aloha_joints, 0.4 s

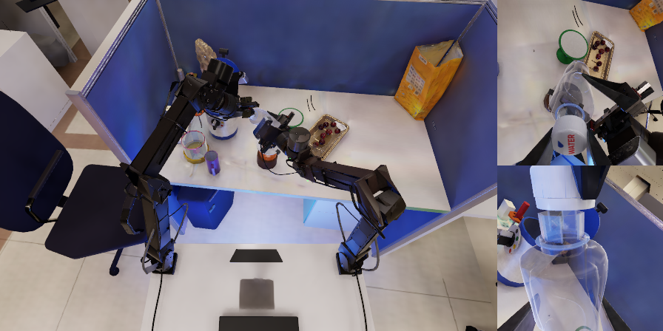R joints 31 95 52 43 0 -44, 429 -30 238, 83 55 -4, 42 -59 69, 55. L joints -29 110 130 -68 13 -21, 394 26 309, 38 -56 -74, -35 -83 44, 31. Camera -172 12 916, 52 1 -85, 1 -100 -1
[-0.502, 1.919, 2.263, -1.187, 0.233, -0.365, 0.35, 0.547, 1.657, 0.906, 0.745, -0.007, -0.767, 0.62]

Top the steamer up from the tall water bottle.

[-0.514, 1.941, 2.230, -1.127, 0.216, -0.378, 0.20, 0.542, 1.660, 0.898, 0.761, -0.016, -0.760, 0.45]
